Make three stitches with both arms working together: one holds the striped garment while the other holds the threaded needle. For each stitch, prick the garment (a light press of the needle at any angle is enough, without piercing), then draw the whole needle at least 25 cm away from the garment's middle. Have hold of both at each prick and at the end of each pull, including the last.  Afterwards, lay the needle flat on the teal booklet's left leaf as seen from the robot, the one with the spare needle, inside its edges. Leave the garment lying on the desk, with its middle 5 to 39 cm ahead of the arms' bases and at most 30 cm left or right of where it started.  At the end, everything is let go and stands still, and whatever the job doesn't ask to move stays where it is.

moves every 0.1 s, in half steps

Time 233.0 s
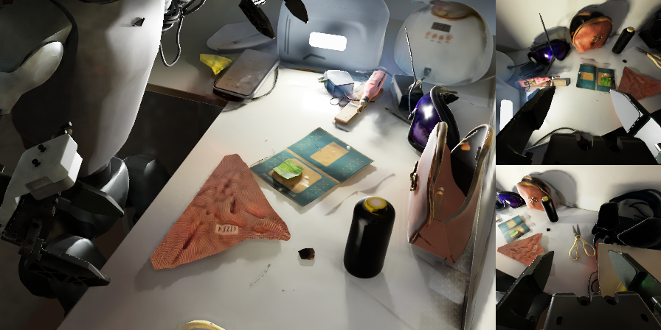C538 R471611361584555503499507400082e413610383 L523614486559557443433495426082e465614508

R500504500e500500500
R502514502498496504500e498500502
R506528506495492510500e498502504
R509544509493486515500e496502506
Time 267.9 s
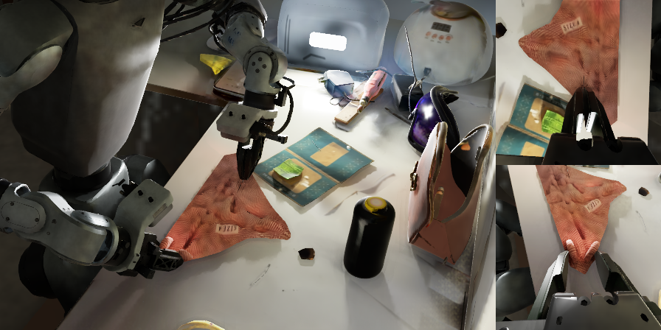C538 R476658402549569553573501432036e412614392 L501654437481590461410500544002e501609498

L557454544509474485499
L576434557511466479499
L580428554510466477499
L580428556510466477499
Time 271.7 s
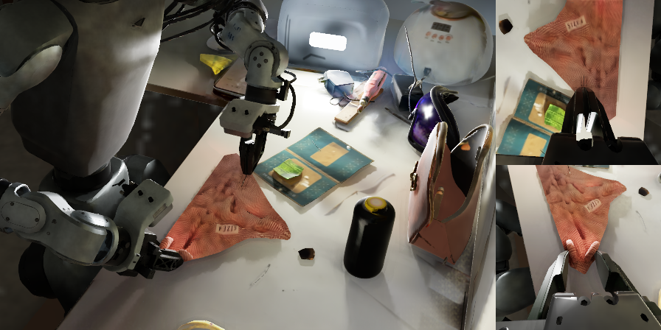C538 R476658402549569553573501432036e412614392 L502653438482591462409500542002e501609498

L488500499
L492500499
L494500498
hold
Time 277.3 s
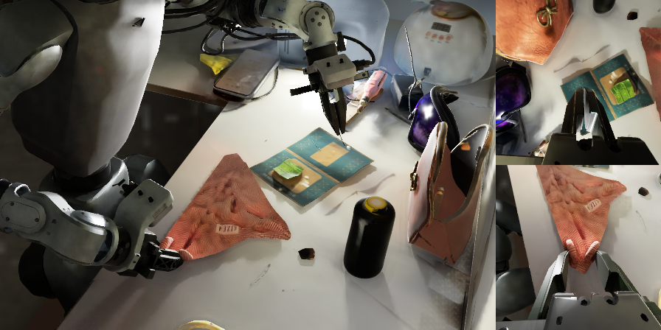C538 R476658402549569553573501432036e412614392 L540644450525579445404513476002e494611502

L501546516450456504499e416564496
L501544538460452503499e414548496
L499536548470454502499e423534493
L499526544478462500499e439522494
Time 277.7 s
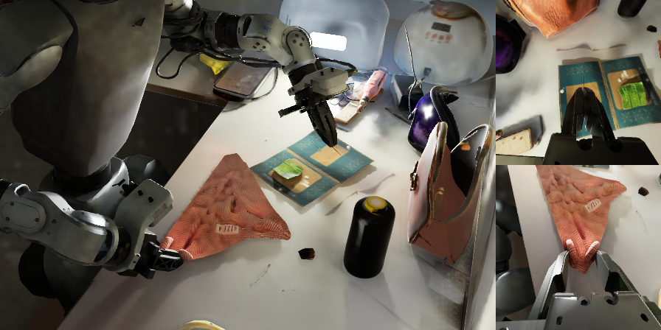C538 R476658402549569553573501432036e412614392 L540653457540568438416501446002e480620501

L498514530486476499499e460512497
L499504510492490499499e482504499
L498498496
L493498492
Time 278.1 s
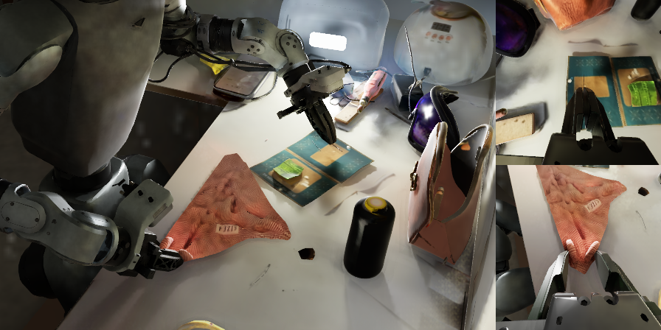C538 R476658402549569553573501432036e412614392 L541655461546565440421500439002e476621500

L493498490
L493498490
L493498490
L493500492
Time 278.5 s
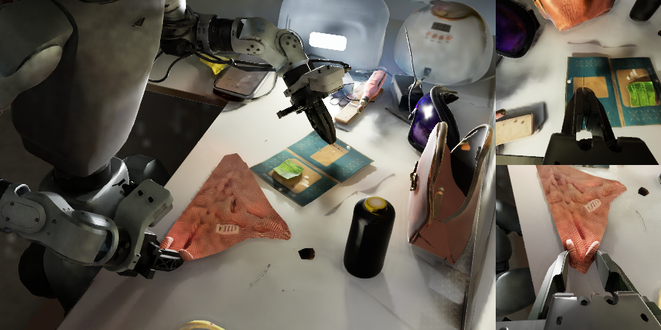C538 R476658402549569553573501432036e412614392 L540654461546565439420499439002e476621500

L494502494
L496502494
L498500496
hold
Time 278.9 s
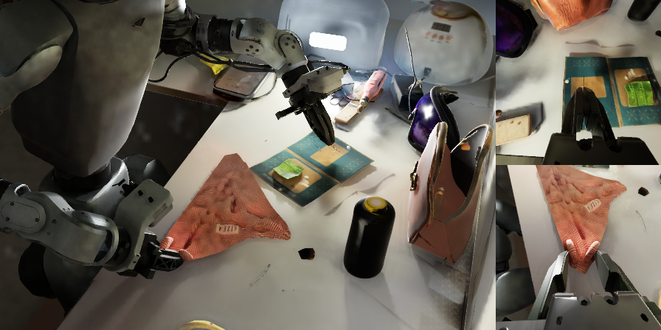C538 R476658402549569553573501432036e412614392 L540654460545565438420499440002e475621500

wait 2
L500502498
L502504498
L504506496
L506508498
L504508500
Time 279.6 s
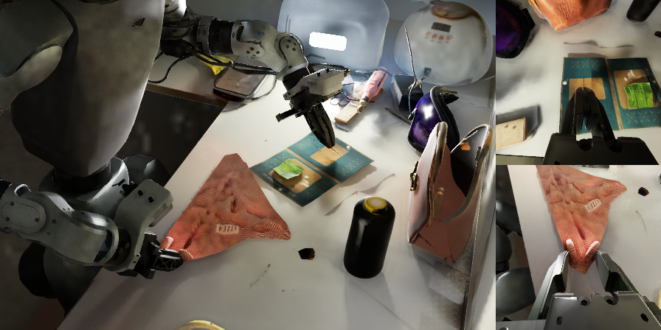C538 R476658402549569553573501432036e412614392 L540655459545564438420498440002e476622500

L504508502
L502508502
L502508502
L502508502
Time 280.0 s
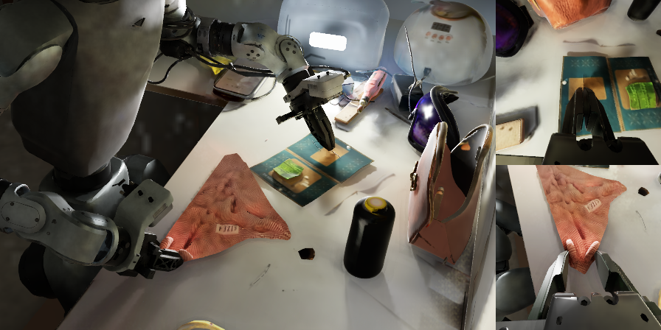C538 R476658402549569553573501431036e412614392 L540656459545564437420498440002e476622500

L502508502
L502510502
L502512504
L500512504
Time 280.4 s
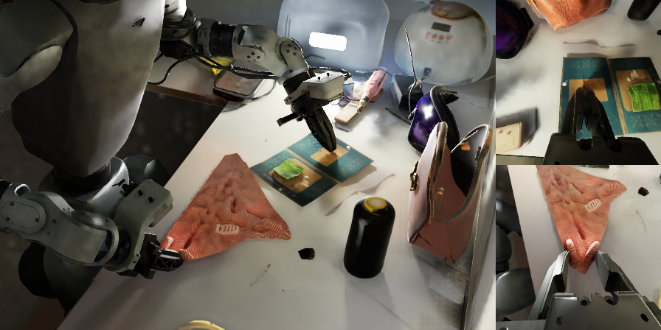C538 R476658402549569553573501431036e412614392 L541656458545563437419499441002e476622499

L500500500500500500499
hold
hold
hold
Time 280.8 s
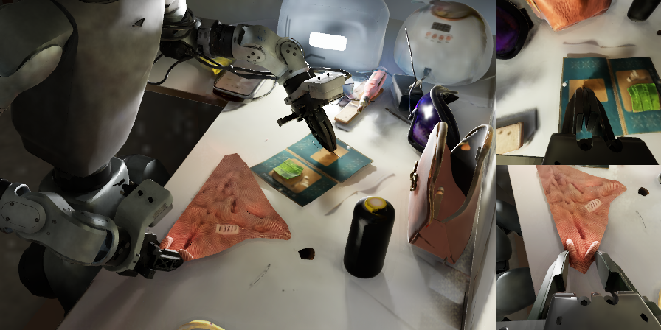C538 R476658402549569553573501431036e412614392 L541656458545563437419499441002e476622499

R500500500500500500527 L502502502500500500514
R500500500500500500527 L502502502500500500513
R498500502500500500522 L502502502500500500509
R494500506
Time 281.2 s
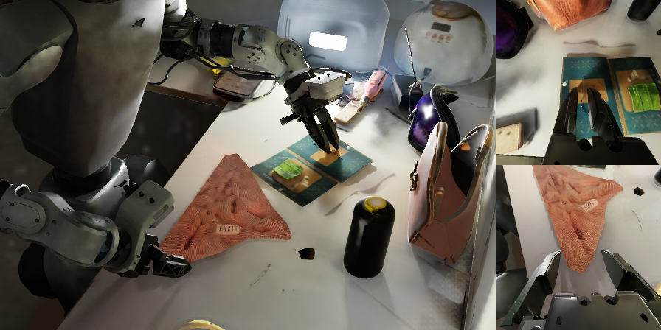C538 R477658401551569552572500430061e412614392 L541657458545563437419499441014e476622499

R496500506
R496500504
R496500504
R490468495 L496468506
R483436485 L493436511
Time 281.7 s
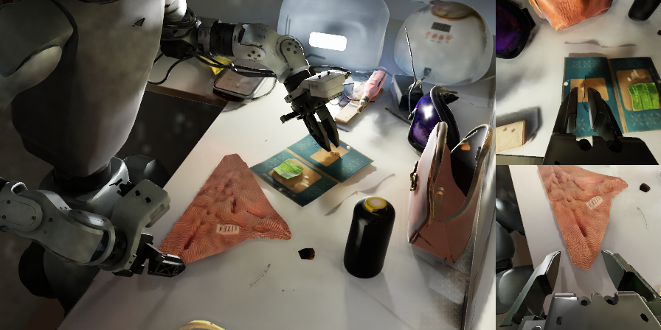C538 R474656401548570552572502431061e411613391 L541654459545564438420499441014e476622500

R480400467 L481404521500500498520
R477386460500500494500 L474392530498500498520
R488420469500500494500 L479426522498500500511
R503458486499500492500e493482488 L493462509
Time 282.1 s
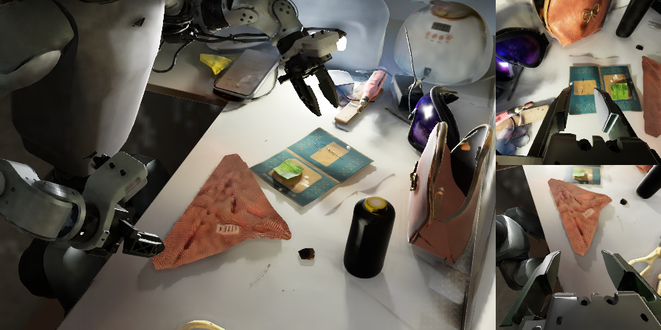C538 R470642396548570553572503431061e407607389 L538640464546563438420499440033e475617505

R508484495500500494500e497492492 L498490500
R506490498 L500496500
R508492497 L500496500
R506494496 L500496500
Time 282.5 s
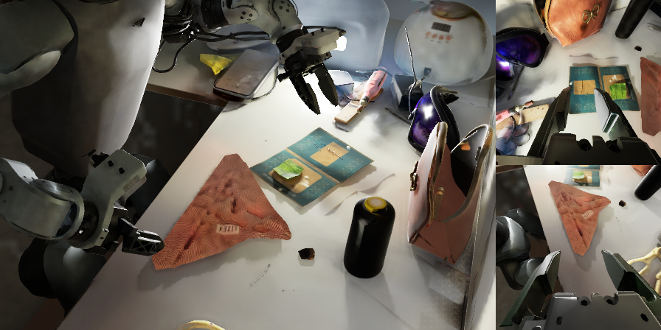C538 R470641395548570553572502431061e406606388 L537639464546563438420499440033e475617505

R506494498
R504496498
hold
hold
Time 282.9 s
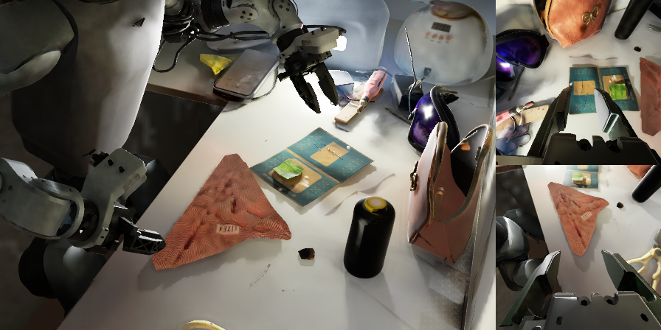C538 R470641395549569553572501431061e406606388 L537639464546563437420499440033e475617505

hold
hold
hold
hold
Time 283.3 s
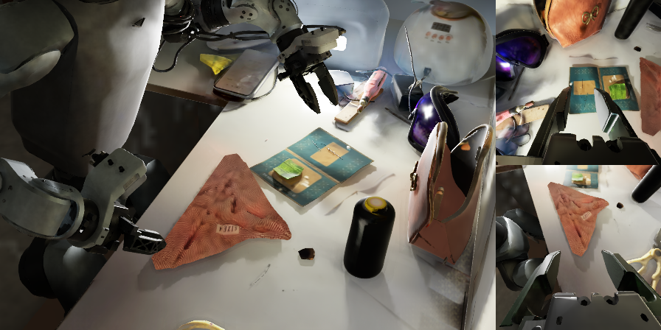C538 R470641395549569553572501431061e406606388 L537639464546563437420499440033e475617505

hold
hold
hold
hold
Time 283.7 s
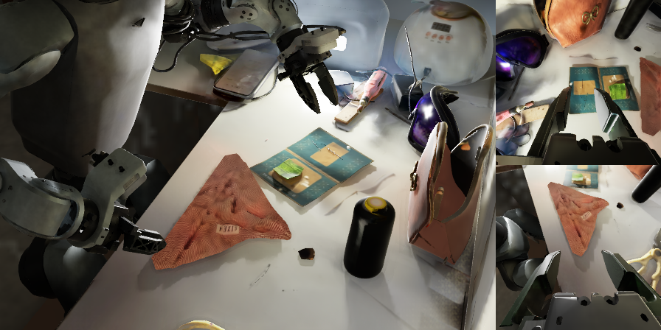C538 R470641395549569553573501431061e406606388 L537639464546563437420499440033e475617505

hold
hold
hold
hold
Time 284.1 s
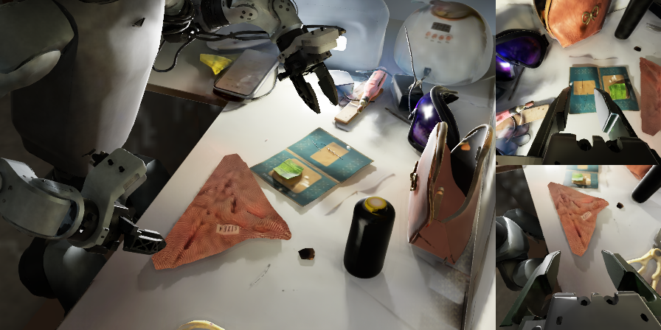C538 R470641395549569553573501431061e406606388 L537639464546563437420499440033e475617505

done
